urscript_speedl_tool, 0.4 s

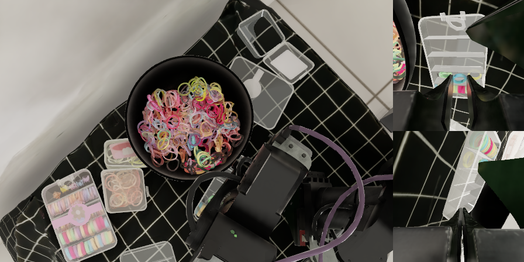R 97 777 51, -81 58 1, -58 -81 -3, 0. L 45 770 18, 12 94 33, 81 10 -58, 18. Camera 792, -1 99 17, 100 1 0

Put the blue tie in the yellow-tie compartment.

speedl(in_tool([0.000, 0.000, 0.000, 0.00, 0.00, 0.00]), a=5) # right
rq_move(255) # right
speedl(in_tool([-0.002, -0.001, 0.002, 0.00, -0.01, 0.00]), a=5) # left
rq_move(157) # left
